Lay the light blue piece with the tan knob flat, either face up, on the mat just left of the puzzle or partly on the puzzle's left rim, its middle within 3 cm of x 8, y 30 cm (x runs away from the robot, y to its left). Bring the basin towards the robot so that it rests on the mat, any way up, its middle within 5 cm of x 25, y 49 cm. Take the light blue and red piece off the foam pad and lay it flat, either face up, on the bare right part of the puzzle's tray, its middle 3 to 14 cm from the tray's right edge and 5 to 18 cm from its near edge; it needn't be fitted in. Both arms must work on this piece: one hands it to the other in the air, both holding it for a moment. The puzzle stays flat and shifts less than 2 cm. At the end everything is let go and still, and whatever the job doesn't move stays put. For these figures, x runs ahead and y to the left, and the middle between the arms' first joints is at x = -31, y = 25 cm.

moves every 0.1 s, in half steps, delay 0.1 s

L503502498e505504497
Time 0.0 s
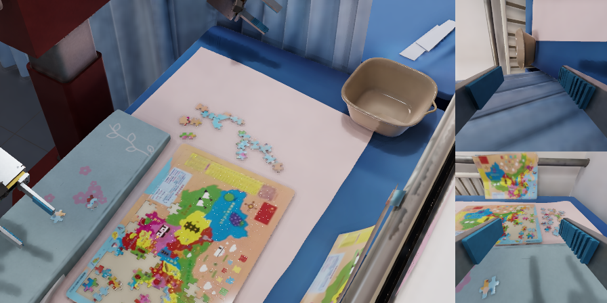C550 R411726389580535452448500414075e297691464 L526727544578538450466592516075e409711607

L510508489502500503500e519514489
L521516480504502507500e539526479
L533518473505502509500e558534468
L542518465509502511500e573538458
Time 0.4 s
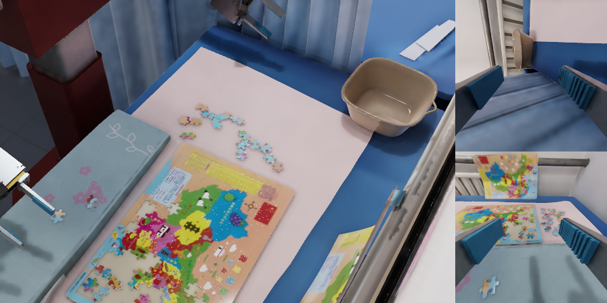C550 R411726389580535452448500414075e297691464 L529730541576542451462591518075e414714604

L549516461510502513500e588538449
L551508460510502513500e595532445
L552500462510502513500e601524443
L551490464512500512500e605514441
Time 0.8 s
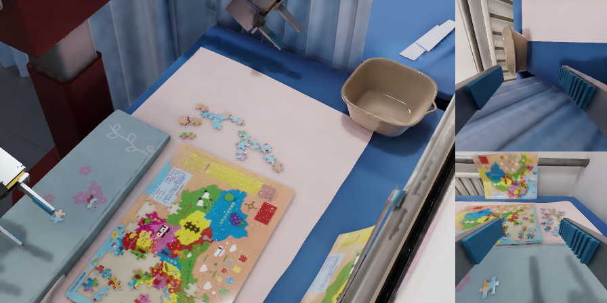C550 R411726389580535452448500414075e297691464 L539734534571553454453585525075e432721594

L549482468512500512500e605504441
L543476474512502512500e599494443
L535472481511500510500e587488450
L527470486510500508500e571486459
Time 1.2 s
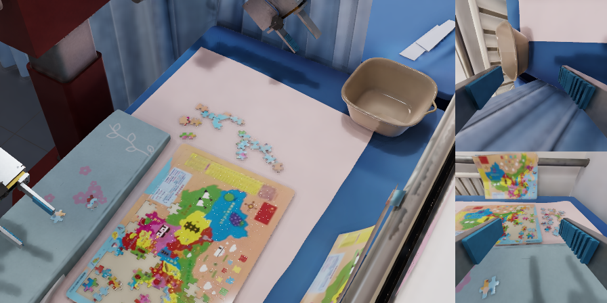C550 R411726389580535452448500414075e297691464 L549731528565563458445578532075e452721582

L520474490508500505500e554486470
L510482494e531490481
L503492498e512496493
hold
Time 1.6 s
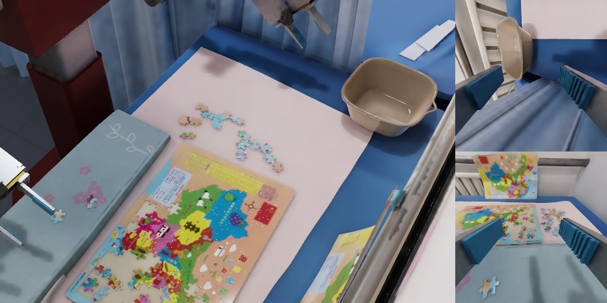C550 R411726389580535452448500414075e297691464 L552727526563567461443574534075e462719577

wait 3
L502502496501502502500e509498495
L511508487503502505500e522492489
L524516474507502508500e537486480
L535520465508502509500e549478473
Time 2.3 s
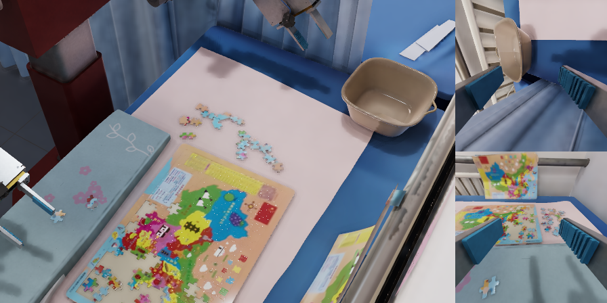C550 R411726389580535452448500414075e297691464 L554728524561569462441572537075e465718575

L542520461510502513500e559470467
L547520462513504513500e567462464
L549516466513502513500e567456464
L546510472511500514500e565452465
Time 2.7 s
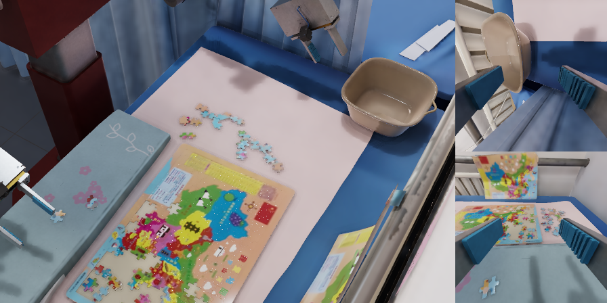C550 R411726389580535452448500414075e297691464 L563734516553578467435563543075e477711568

L542504477511498514500e559448467
L536500483510498513500e552448471
L529496490509498511500e542454477
L520494495505498509500e532464483
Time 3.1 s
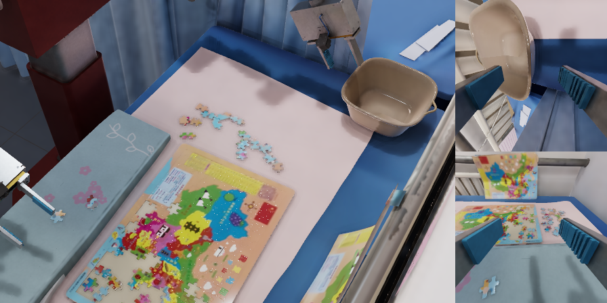C550 R411726389580535452448500414075e297691464 L571735512545585474429552547075e488702562

L512494497503500505500e520478490
L504498500e509490495
hold
hold
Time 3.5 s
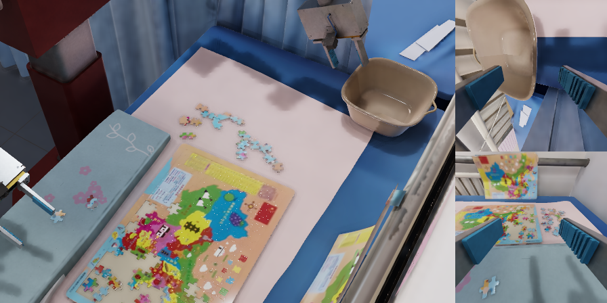C550 R411726389580535452448500414075e297691464 L573735512543587476427549548075e492697560

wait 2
L503510498502500503500
L506522494504498507500
L508518493
L508518493503500505484
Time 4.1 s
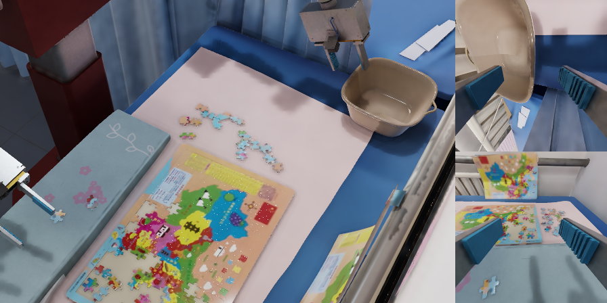C550 R411726389580535452448500414075e297691464 L574738512540589478425546548075e494696559

L508524493504500507484
L506518494503500505493
L506518494503500505485
L506522494503500505485
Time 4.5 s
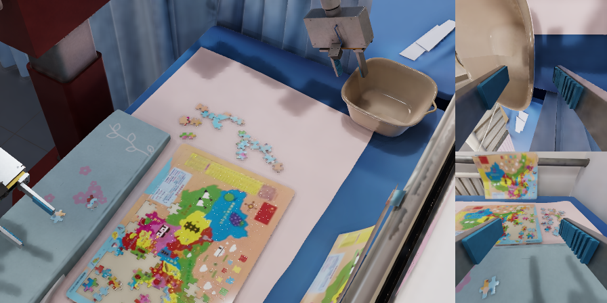C550 R411726389580535452448500414075e297691464 L575742511536591481423541549056e495692557

L506520494503500505494
L506518494502500503485
L506514494500500500485
L504516495500500500494
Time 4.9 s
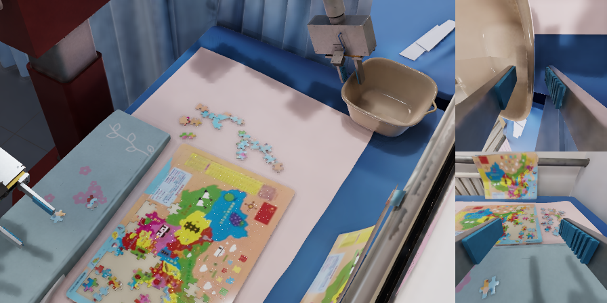C550 R411726389580535452448500414075e297691464 L576746509534592482422538550036e497689556

L504516495
L501508497
L502500499500500500467
L500500500500500500467
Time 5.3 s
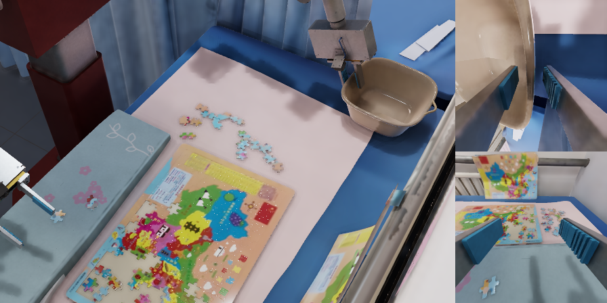C550 R411726389580535452448500414075e297691464 L577749509534592482422538550022e497689555

L500500500500500500489
hold
hold
hold
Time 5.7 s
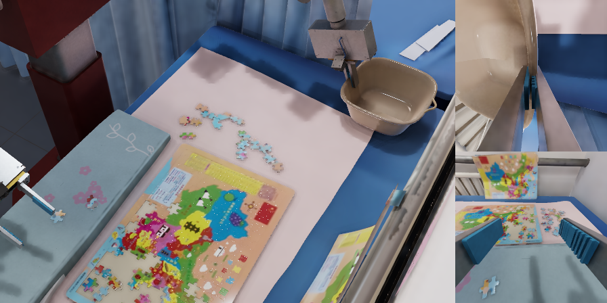C550 R411726389580535452448500414075e297691464 L577749509533593482422538550002e497689555

L496492500
L494482501
L492480502
L492480502
L492480502
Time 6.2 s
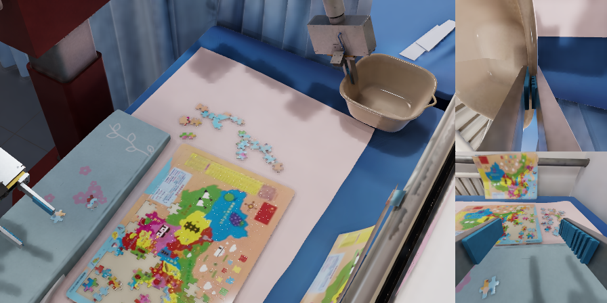C550 R411726389580535452448500414075e297691464 L576745509533593482422538550002e497689555

L492480502e506498510
L496488500e508498509
hold
hold
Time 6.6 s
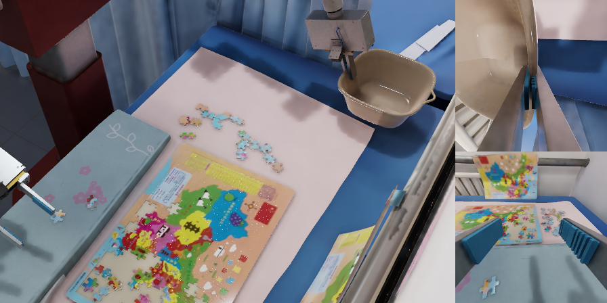C550 R411726389580535452448500414075e297691464 L574742509533593482422538550002e497689556

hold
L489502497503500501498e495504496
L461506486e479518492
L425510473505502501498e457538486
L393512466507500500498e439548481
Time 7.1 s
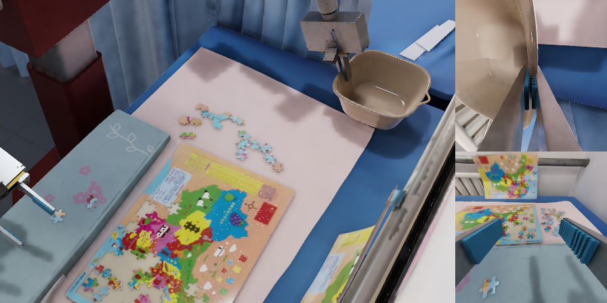C550 R411726389580535452448500414075e297691464 L569743507533593484422537550002e494692555

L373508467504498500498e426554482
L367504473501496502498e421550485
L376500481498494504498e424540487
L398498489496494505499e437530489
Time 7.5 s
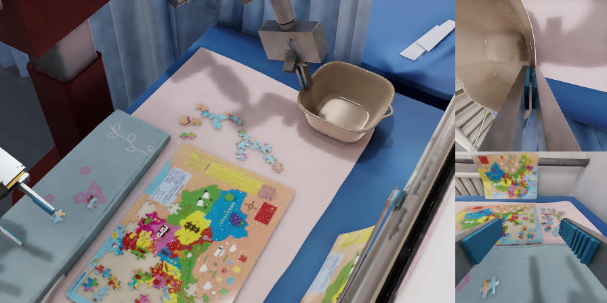C550 R411726389580535452448500414075e297691464 L544743501533593486420536549002e480702552

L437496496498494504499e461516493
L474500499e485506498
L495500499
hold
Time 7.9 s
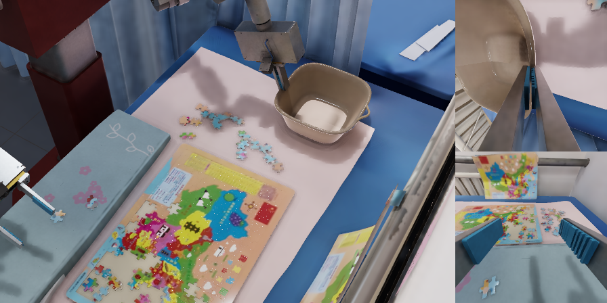C550 R411726389580535452448500414075e297691464 L532743500532594486418535546002e472705551

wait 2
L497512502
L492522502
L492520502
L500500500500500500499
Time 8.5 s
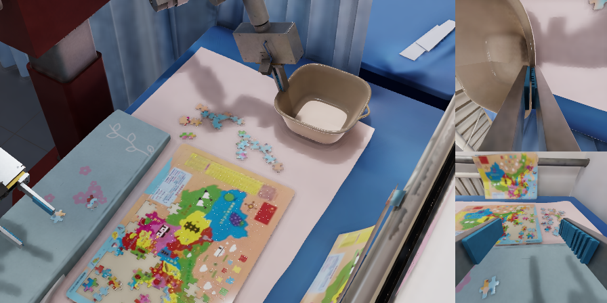C550 R411726389580535452448500414075e297691464 L532743499534593485419537545002e472706551

L500500500
L500504504
L503494501
hold
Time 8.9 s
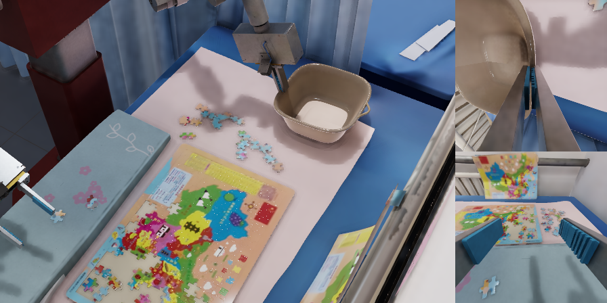C550 R411726389580535452448500414075e297691464 L532743499533593485419536545002e471706551

hold
hold
L497492499501500502499
L495484499502502503499
L485488495
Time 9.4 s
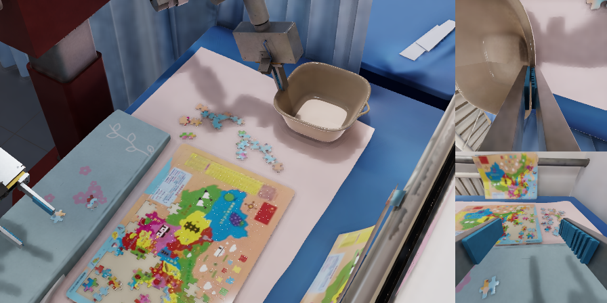C550 R411726389580535452448500414075e297691464 L532743500532594486418535546002e472706551

L480496491e514500515
L479498492e520502521
L489500497
L491504496
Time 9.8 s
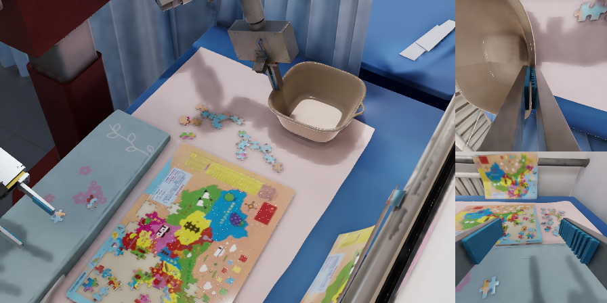C550 R411726389580535452448500414075e297691464 L528741499531594486418534546002e475705553

L490506495
L493506497e518500517
L499506498e525498522
L501504502500500500529
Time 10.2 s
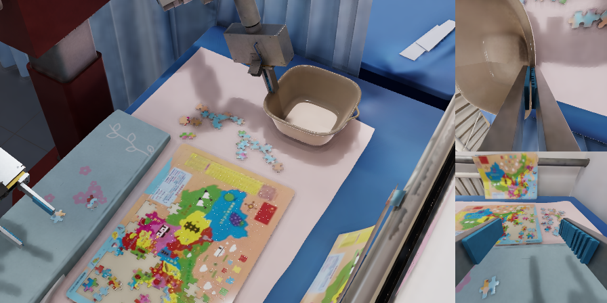C550 R411726389580535452448500414075e297691464 L526743498531594486418534547002e475705554

L500500500500500500529
L500500500500500500513
hold
hold
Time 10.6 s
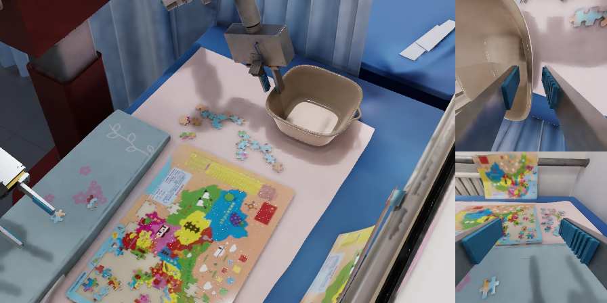C550 R411726389580535452448500414075e297691464 L526743498531594486418534546030e477705555

hold
L497488502
L492478502
L494480501
L492478502e521492508
L490474503e527490510
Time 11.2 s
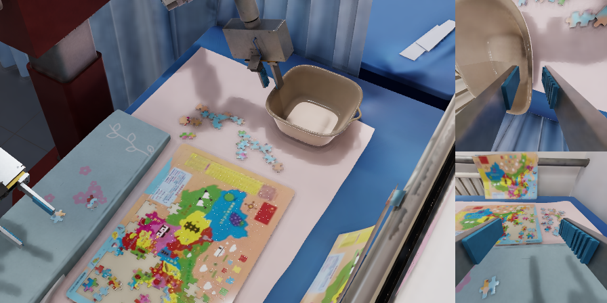C550 R411726389580535452448500414075e297691464 L525739498531594486418534546030e478705555

L496478505
L498490501
hold
hold
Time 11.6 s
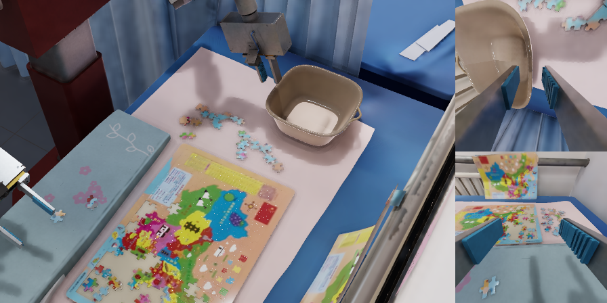C550 R411726389580535452448500414075e297691464 L524736499531594486418534546030e481703555

hold
L489500502500506500500
L479500501503512501500
L475500501507524503500
L474500499508534502500e521494515
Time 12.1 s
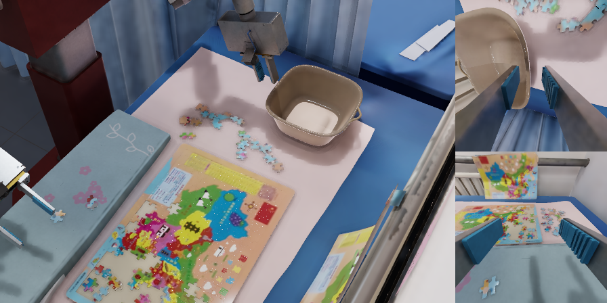C550 R411726389580535452448500414075e297691464 L521736499530594485421533552030e481703556

L476502498508538502500e525492518
L477506497509538504500
L478510495509536504500
L481514493509536504500
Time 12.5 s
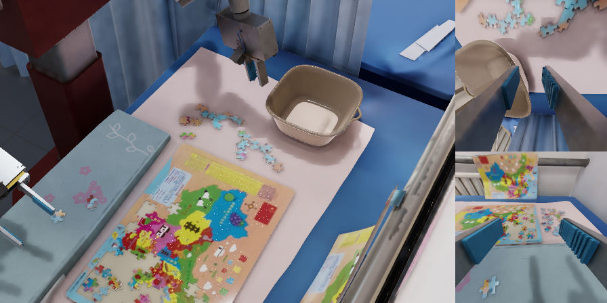C550 R411726389580535452448500414075e297691464 L516736498523596484438527574030e484702558

L485516490507536503500
L485518490507536503500
L485520490509538504500e520488506
L488518491509538504500e521484504
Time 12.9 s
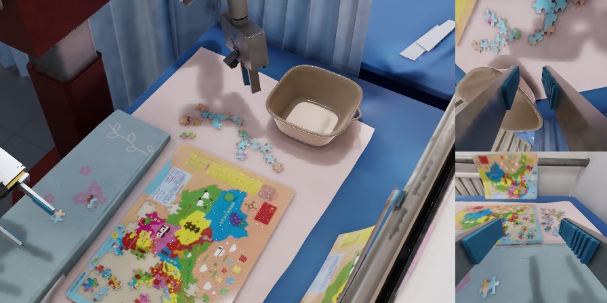C550 R411726389580535452448500414075e297691464 L512740496516597484461521589030e486701559

L489518490508536502500
L488518488508536502500
L487518489509536504500
L488518491509534504500
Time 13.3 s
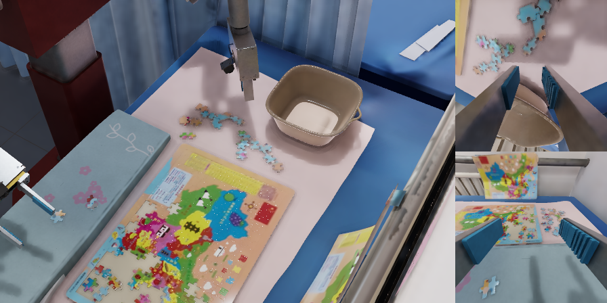C550 R411726389580535452448500414075e297691464 L510744494510599487487514598030e489698558

L494510494504520502500
L494508494504518502506
L491512494505526501506
L491512494505524501500
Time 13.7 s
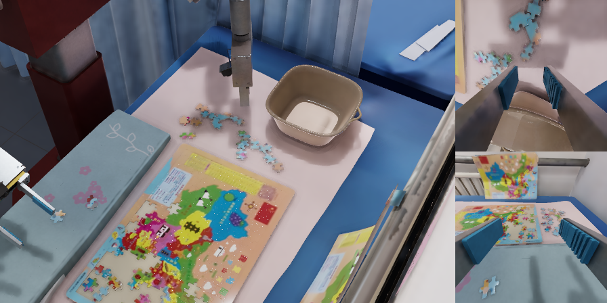C550 R411726389580535452448500414075e297691464 L508747493506599490505510599035e490696557

L492512495505520501500
L494510494504520502500
L494510494504520502500e511486496
L494508494504516502500e511486496
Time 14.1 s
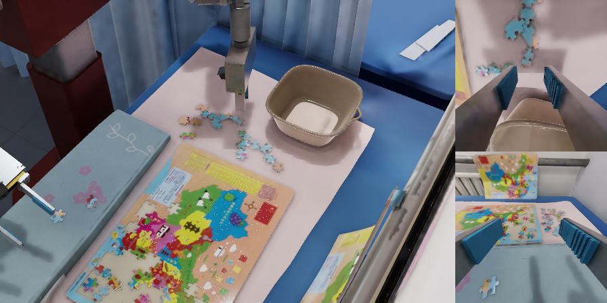C550 R411726389580535452448500414075e297691464 L506749491503600492521507597036e490695555

L496506498503514501500
L496508498503514501500
L496508498503514501500
L496506498503512501500
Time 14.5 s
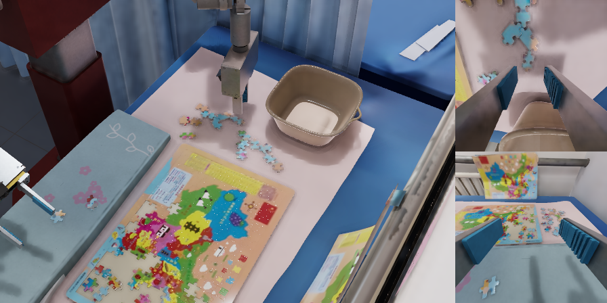C550 R411726389580535452448500414075e297691464 L505751491502600494532505595036e492693555

L496506498503512501500
L498506497503512501500
L499504498503506501500
L499504498503506501506
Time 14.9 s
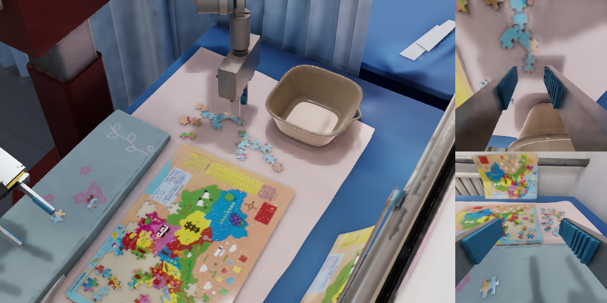C550 R411726389580535452448500414075e297691464 L505752491501600496539503592036e492692553

L499506498503510501506e509488499
L499508498503512501500e510488501
L501508502503512501500
L500506500503510501500
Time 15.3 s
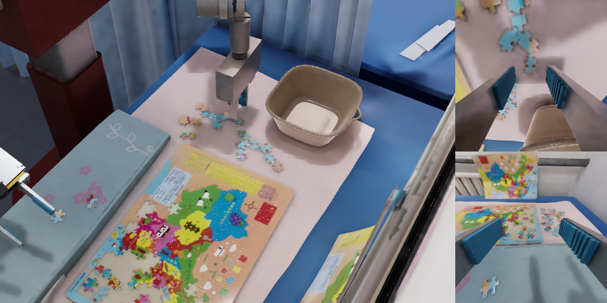C550 R411726389580535452448500414075e297691464 L504753490500600498546502589041e493690552

L499506498503510501500
L499506498501510502500
hold
hold
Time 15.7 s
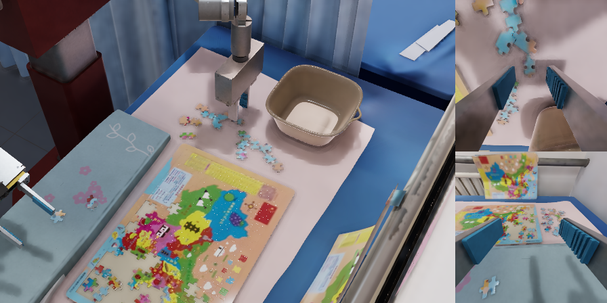C550 R411726389580535452448500414075e297691464 L504755490499600500552501585041e493689551

hold
hold
L498510501500498500500
L497520499500494500500
L497514499
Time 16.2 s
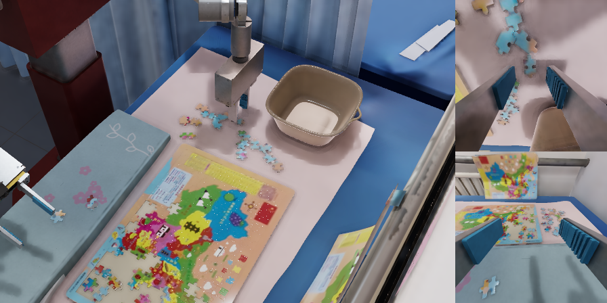C550 R411726389580535452448500414075e297691464 L504756490499600499551501586041e492690551

L499514498500498500492
L499518498500496500492
L498516501
L498512501
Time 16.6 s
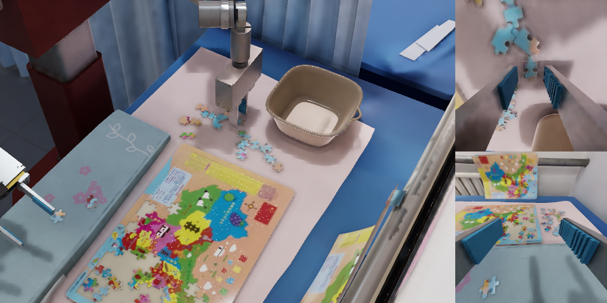C550 R411726389580535452448500414075e297691464 L504759490499600499549501587035e491691552

L500512500
L500510500
L500508500e508494502
L500508500e508492502
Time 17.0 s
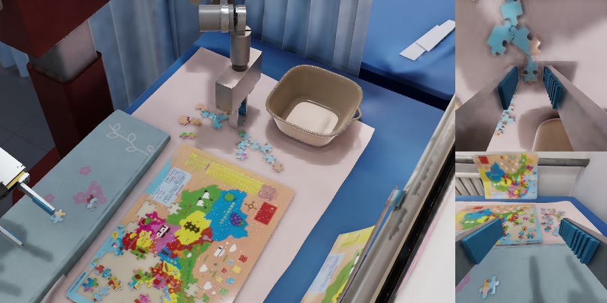C550 R411726389580535452448500414075e297691464 L503761490499600499549501587034e491691552

L500506500
L500506500
L500506500
L500504500500502500479
